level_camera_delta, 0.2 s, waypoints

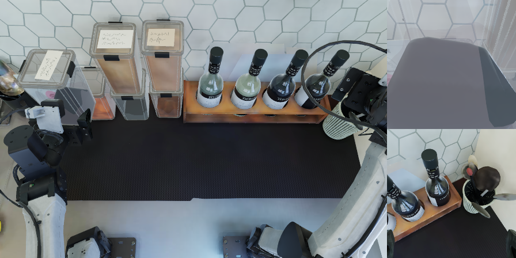R 390 460 299, 37 65 67, 88 0 -48, 98. L -305 645 330, 4 33 94, 100 -5 -3, 92. Camera 881, 4 91 41, 100 -4 0

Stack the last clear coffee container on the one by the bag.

R500500500500500500501 L486476522512491506477
